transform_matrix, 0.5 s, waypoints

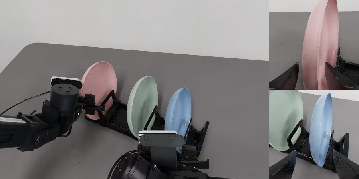R 241 -73 164, 89 -4 -45, 3 -99 14, 54. L 393 192 127, 90 1 -44, 1 -100 0, 37. Camera -45 -35 632, 69 10 -71, 15 -99 0
right matrix: 0.455 0.025 0.890 0.241 0.138 -0.990 -0.042 -0.073 0.880 0.142 -0.453 0.164; gripper: 0.054
left matrix: 0.443 0.014 0.896 0.393 0.002 -1.000 0.015 0.192 0.896 -0.005 -0.443 0.127; gripper: 0.037

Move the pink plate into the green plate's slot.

right matrix: 0.457 0.026 0.889 0.263 0.139 -0.989 -0.042 -0.072 0.879 0.142 -0.455 0.152; gripper: 0.049
left matrix: 0.433 0.003 0.901 0.403 0.002 -1.000 0.002 0.189 0.902 0.001 -0.433 0.126; gripper: 0.000
